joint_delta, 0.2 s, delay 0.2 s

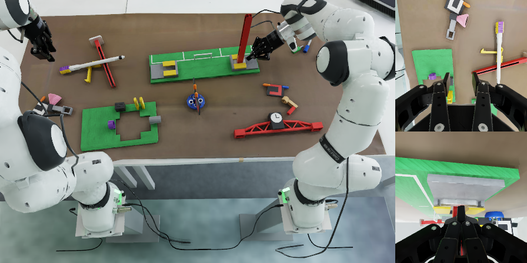R joints -8 32 8 -100 47 110 50, 601 -229 50, -19 75 -64, -97 -25 -1, 0. L joints 10 -25 1 -124 -1 100 -79, 413 519 318, 0 0 -100, 100 7 0, 40. Camera -249 16 1089, 42 0 -91, -2 -100 -1

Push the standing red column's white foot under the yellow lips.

R518497502493510514508501 L501500500500500500500501
